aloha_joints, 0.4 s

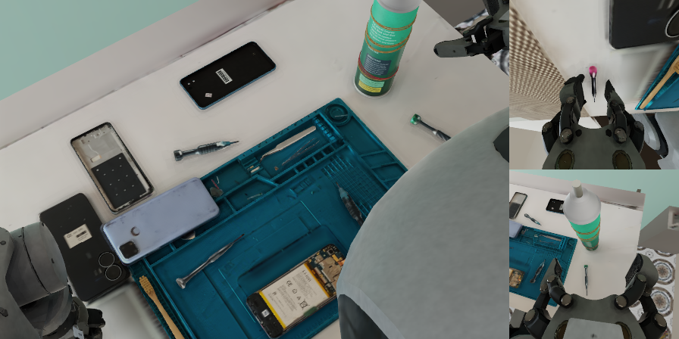R joints -108 -78 125 -133 -51 -28 63, 352 -352 198, 78 20 -59, 24 -97 0, 121. L joints 48 -34 -28 -94 20 21 -74, 316 326 14, -12 1 -99, -18 -98 1, 34. Camera 29 236 858, 39 -28 -88, -58 -82 0
[0.840, -0.586, -0.495, -1.634, 0.352, 0.375, -1.299, 0.28, -1.887, -1.368, 2.185, -2.328, -0.883, -0.497, 1.102, 1.00]

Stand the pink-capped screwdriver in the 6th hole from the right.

[0.837, -0.589, -0.484, -1.625, 0.353, 0.378, -1.289, 0.28, -1.887, -1.368, 2.185, -2.328, -0.883, -0.497, 1.102, 1.00]
